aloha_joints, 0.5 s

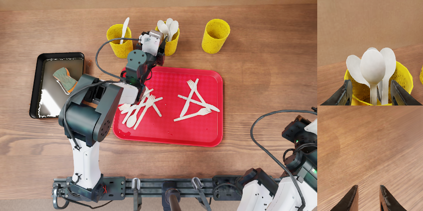R joints -47 36 25 -26 -12 -9, 191 -405 156, 67 -44 -60, -55 -83 -1, 22. L joints -23 125 58 62 2 0, 516 22 125, 90 -42 -9, -42 -91 1, 42. Camera 55 30 790, 29 0 -96, -2 -100 -1
[-0.404, 2.187, 1.017, 1.085, 0.029, 0.001, 0.44, -0.812, 0.630, 0.434, -0.462, -0.202, -0.150, 0.23]

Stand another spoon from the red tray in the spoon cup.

[-0.376, 1.863, 0.725, 1.031, -0.079, -0.038, 0.43, -0.721, 0.640, 0.538, -0.735, -0.425, -0.435, 0.22]
